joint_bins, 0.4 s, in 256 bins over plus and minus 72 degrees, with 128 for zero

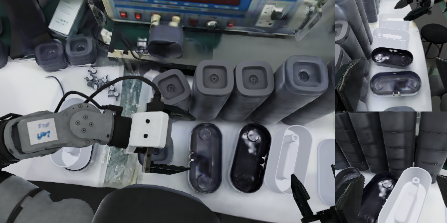R joints 16 -15 -70 -40 23 48 80, 166 -273 178, 88 39 -28, 39 -92 -6, 80. L joints -74 88 -37 -47 -100 34 -18, 172 -12 264, 7 -92 -39, -100 -7 -3, 79. Camera 105 10 708, 25 4 -97, 18 -98 0

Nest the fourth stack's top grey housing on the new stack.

128 128 128 128 128 128 128 255 99 71 109 174 142 143 140 255
